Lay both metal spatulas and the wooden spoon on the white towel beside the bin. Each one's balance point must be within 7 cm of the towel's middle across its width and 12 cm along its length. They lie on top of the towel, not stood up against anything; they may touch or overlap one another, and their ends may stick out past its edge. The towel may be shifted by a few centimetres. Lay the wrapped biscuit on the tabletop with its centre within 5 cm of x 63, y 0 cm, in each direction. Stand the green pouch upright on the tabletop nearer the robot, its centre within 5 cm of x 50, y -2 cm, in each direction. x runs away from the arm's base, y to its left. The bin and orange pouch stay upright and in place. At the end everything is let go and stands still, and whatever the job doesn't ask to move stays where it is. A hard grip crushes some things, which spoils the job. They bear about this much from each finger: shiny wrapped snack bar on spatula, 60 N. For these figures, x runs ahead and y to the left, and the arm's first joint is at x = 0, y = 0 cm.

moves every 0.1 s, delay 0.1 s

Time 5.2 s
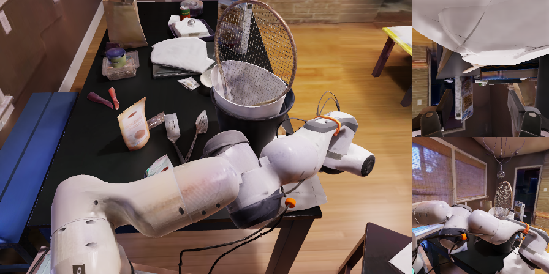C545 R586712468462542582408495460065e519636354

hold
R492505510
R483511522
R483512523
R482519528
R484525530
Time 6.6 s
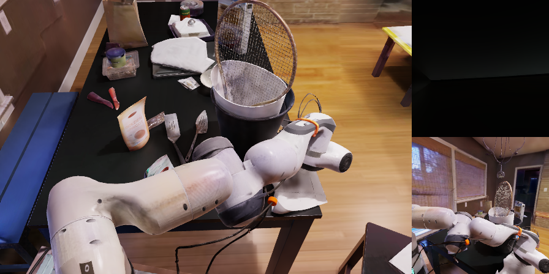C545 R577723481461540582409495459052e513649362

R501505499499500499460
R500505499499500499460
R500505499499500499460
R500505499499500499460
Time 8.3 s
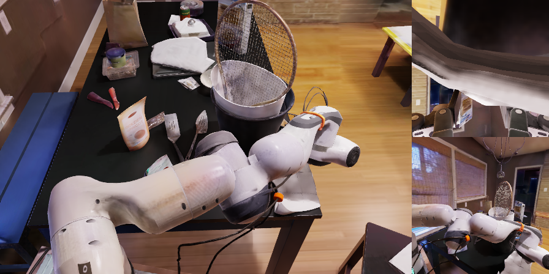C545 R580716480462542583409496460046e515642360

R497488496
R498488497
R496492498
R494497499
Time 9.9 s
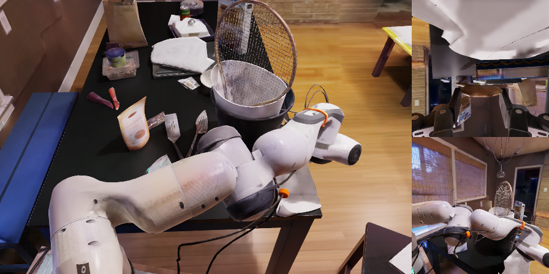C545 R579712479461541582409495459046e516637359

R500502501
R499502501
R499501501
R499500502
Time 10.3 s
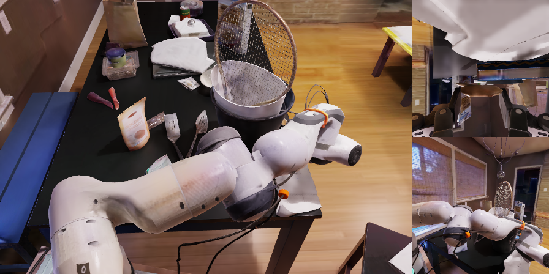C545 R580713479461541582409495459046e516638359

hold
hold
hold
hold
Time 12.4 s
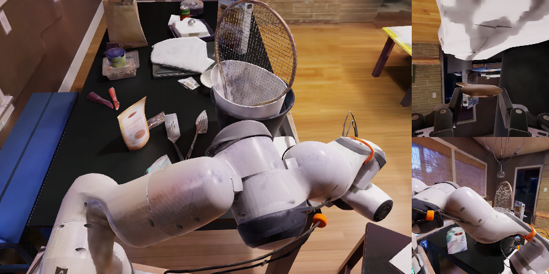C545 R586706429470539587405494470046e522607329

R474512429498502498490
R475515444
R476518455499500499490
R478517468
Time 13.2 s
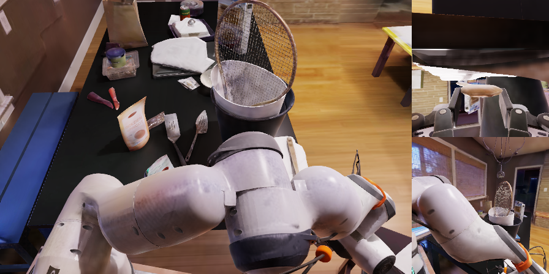C545 R582717401475542587403494475046e521602317

R488509500
R490506500
R492504500
R493503500500499498514
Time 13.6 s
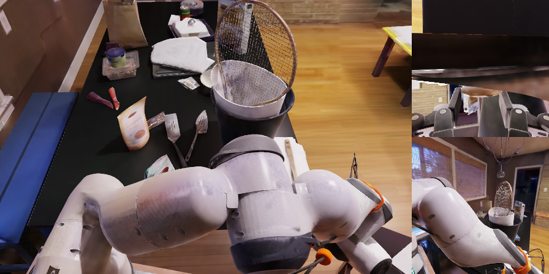C545 R580720401474541587404494474046e521603317

R493502500500499498511
R493502500500499499511
R493502499
R493503499
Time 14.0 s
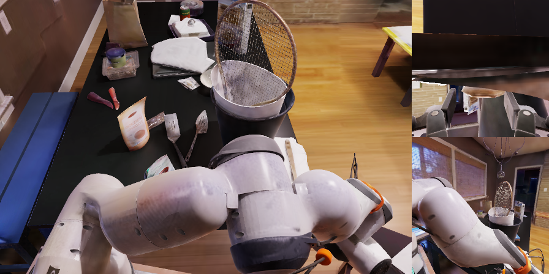C545 R580720401474541587404494474057e521603317

R493502499
R493502499
R494501499
R497500499
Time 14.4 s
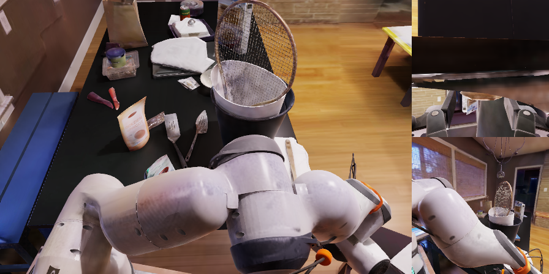C545 R579720401474541587404495473057e521603317

hold
R500498499
R500498499
R499498500
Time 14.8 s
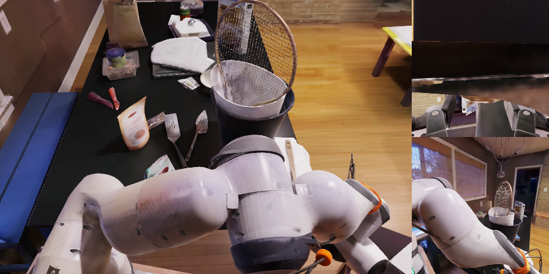C545 R579721401474541587404495474057e521603317

R499498500
R499498500
hold
hold
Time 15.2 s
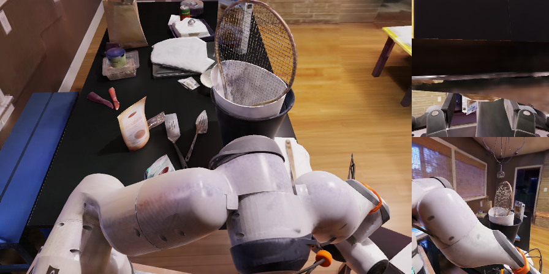C545 R579720401474541587404495474057e521603317

hold
hold
hold
hold
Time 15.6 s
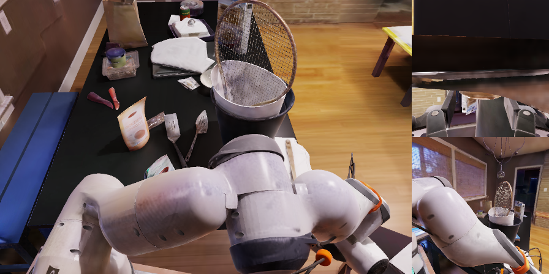C545 R579720401474541587404495473057e521603317

hold
hold
hold
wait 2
R500490494499500498500
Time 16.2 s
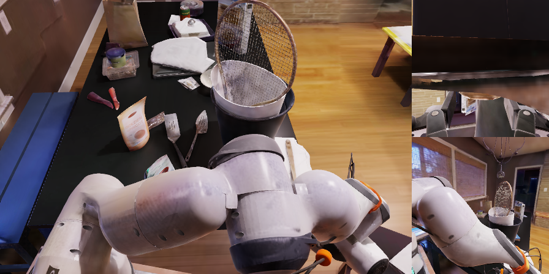C545 R578720400474541587404495473057e521602317

R499480489497499496500
R494465483494496491500
R489452479491494486500
R476447482486489478479
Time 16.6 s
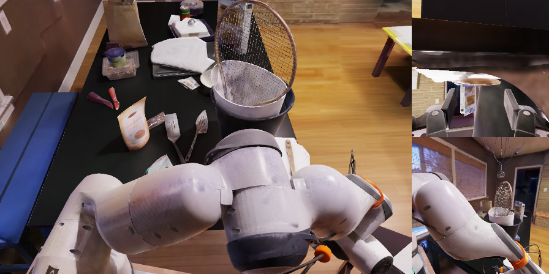C545 R579714397474546585404500471057e516595317

R464446487481486472480
R454452495478482469483
R447458501476479469492
R443462505476476469500
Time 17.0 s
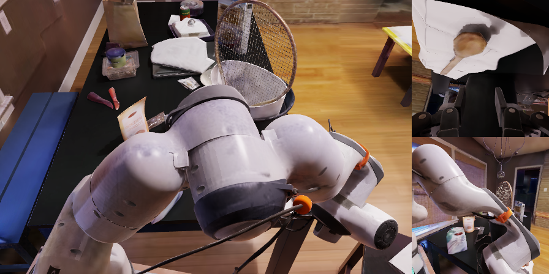C545 R571700395478567571412518455037e502576322

R443465505477475470500
R444467504479473471500
R444467503481471472500
R444468504483469473500
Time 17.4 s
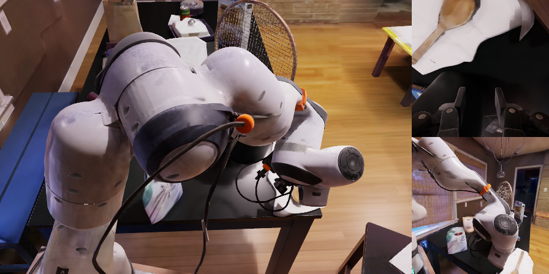C545 R555691399484587547435527429037e481561329

R443468505485467474500
R442468507487466475500
R441468508488465476500
R440470509489464477500
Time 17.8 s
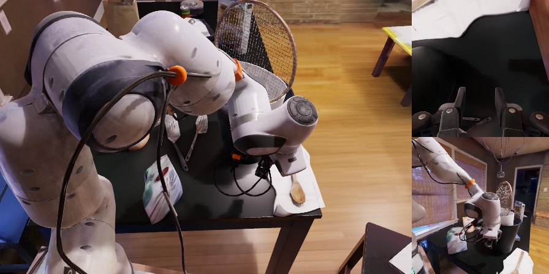C545 R538683402493595530470526408037e460554331

R439471510490462477500
R439474512492461479500
R438476513494460480500
R438480515496460481500
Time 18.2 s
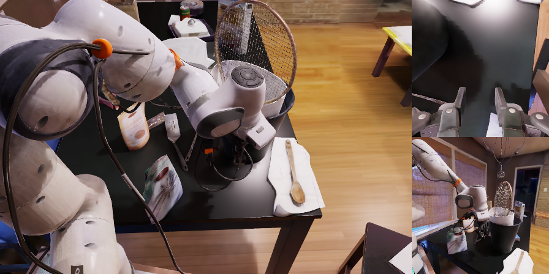C545 R521677406503598520506520402037e443552328

R438482516497459482500
R438487519499458482500
R438490521500458483500
R440494524501457484500
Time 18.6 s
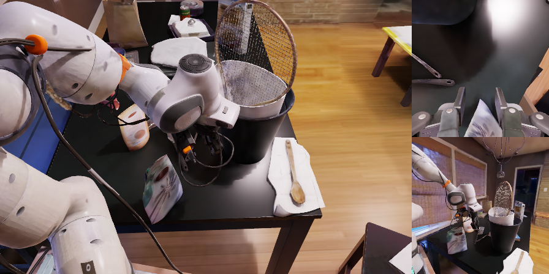C545 R500674412513597520552511415037e427554321

R441498526501457485500
R447503530500457487500
R452507534498456488500
R462513539496456491500
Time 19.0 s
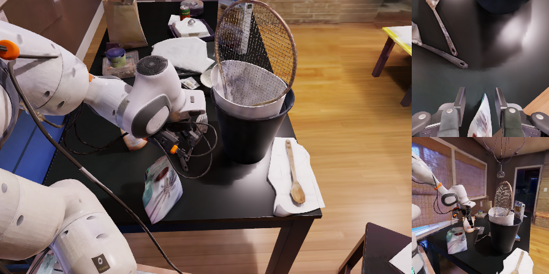C545 R485675418518595525580501440037e424554316

R468519544494456494500
R477527551491456499500
R484532558490456502500
R491540564489456506500
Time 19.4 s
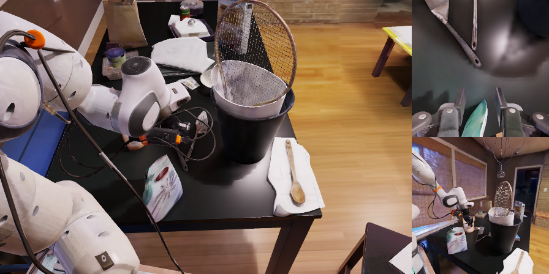C545 R475681427515596524598488485037e433553324

R498546567488457509500
R502552562490463510500
R503556557491469510500
R503553546494477509500
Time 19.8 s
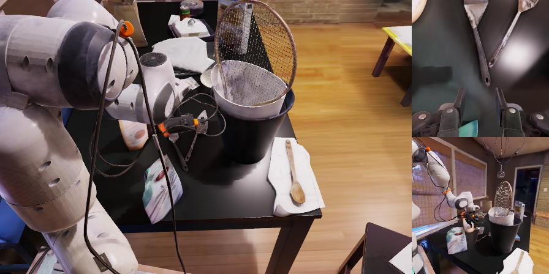C545 R474693440504598518597492525037e452556341

R502548537495483507500
R501536528496489506500
R501526523498492504500
R501514518498495502500
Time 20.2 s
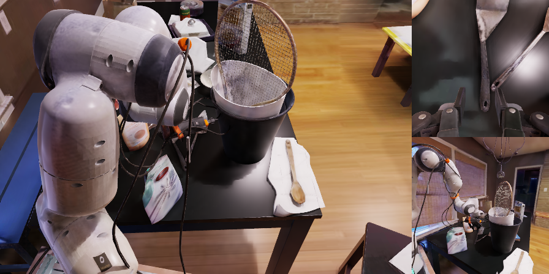C545 R474705447496599514593499537037e466562353

R502507515499496501500
R503503512
R503502510
R504502509
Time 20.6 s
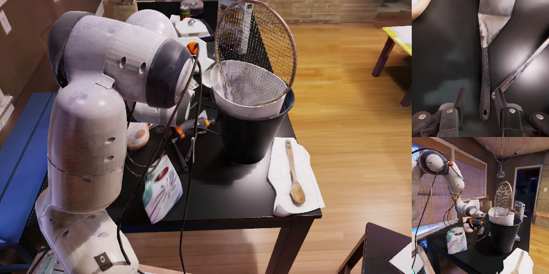C545 R473706448495599514592499539037e469564355

R504502508
R503502507
R502502505
R500502503
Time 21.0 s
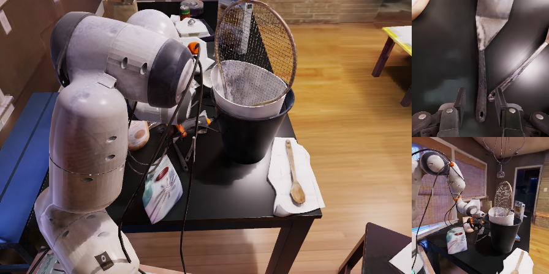C545 R474706450495599513592499540037e469565356

hold
hold
hold
R500498498
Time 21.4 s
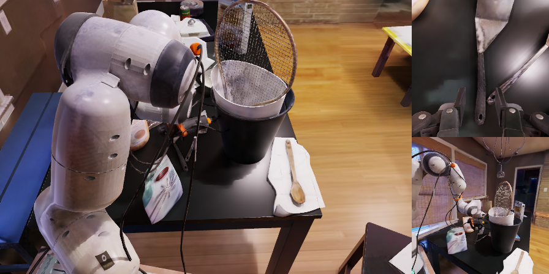C545 R474707451494599513591500541037e470566358

R500498498
R500498498
R500498498
R500498498
R500498498
R500498498
R499513501
R498527504
R497541506
R495551510
R495548512
R496542513502502501500
